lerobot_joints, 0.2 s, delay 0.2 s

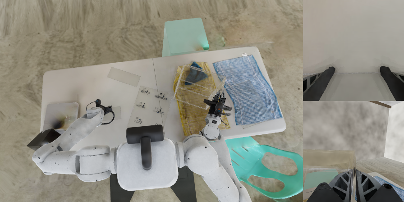R joints -148 -58 110 -130 32 -15 -33, 336 -437 307, 90 -43 4, -43 -90 2, 3. L joints 80 -28 -38 -102 -87 23 37, 383 291 11, 47 1 -88, 1 -100 0, 82. Camera -31 -19 1291, 32 -2 -95, -9 -100 -1
{"right_j1.pos": -147.8, "right_j2.pos": -57.9, "right_j3.pos": 110.2, "right_j4.pos": -130.4, "right_j5.pos": 31.7, "right_j6.pos": -14.7, "right_j7.pos": -32.8, "right_grip.pos": 3, "left_j1.pos": 79.6, "left_j2.pos": -27.5, "left_j3.pos": -38.0, "left_j4.pos": -102.4, "left_j5.pos": -87.1, "left_j6.pos": 22.8, "left_j7.pos": 36.9, "left_grip.pos": 100}

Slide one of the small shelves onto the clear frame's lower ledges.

{"right_j1.pos": -147.8, "right_j2.pos": -57.9, "right_j3.pos": 110.2, "right_j4.pos": -130.4, "right_j5.pos": 31.7, "right_j6.pos": -14.7, "right_j7.pos": -32.8, "right_grip.pos": 0, "left_j1.pos": 81.8, "left_j2.pos": -25.8, "left_j3.pos": -38.1, "left_j4.pos": -104.9, "left_j5.pos": -88.0, "left_j6.pos": 20.4, "left_j7.pos": 38.2, "left_grip.pos": 100}
